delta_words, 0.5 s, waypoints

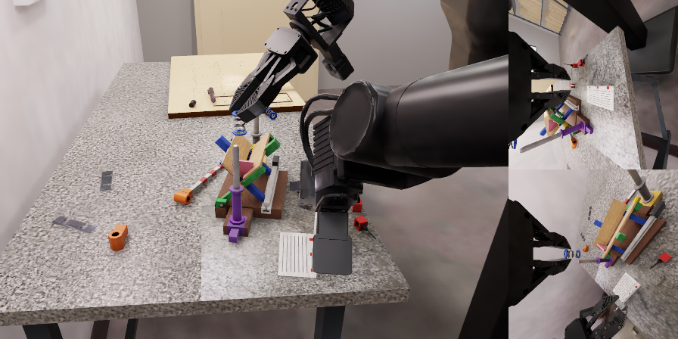R -21 263 691, -63 70 -32, 45 0 -89, 25. L 113 397 600, 7 71 71, -100 0 9, 25. Camera 499, 0 48 88, 100 0 0

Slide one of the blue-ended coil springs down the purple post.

R left 7 near 22 ccw 6 close 25 L right 0 tipaway 0 open 1
